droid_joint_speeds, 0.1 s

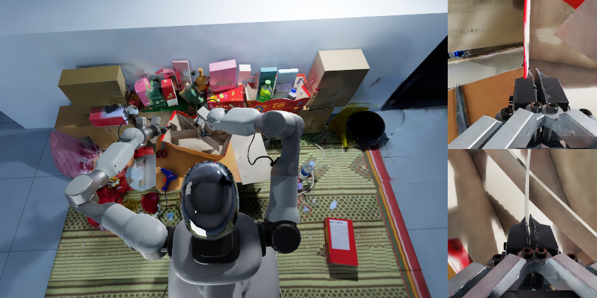R joints -121 -84 72 82 132 -30 2, 581 77 457, 29 32 -90, 75 -66 0, 2. L joints -15 -31 62 -75 -98 26 8, 675 272 407, 59 -44 -67, -33 -90 29, 3. Camera -105 -35 1599, 46 0 -89, -5 -100 -2

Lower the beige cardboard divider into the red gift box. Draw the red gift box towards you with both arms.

[-0.35, 0.08, 0.15, -0.09, -0.23, 0.04, 0.15, 1.00, 0.00, 0.00, 0.00, 0.00, 0.00, 0.00, 0.00, 1.00]
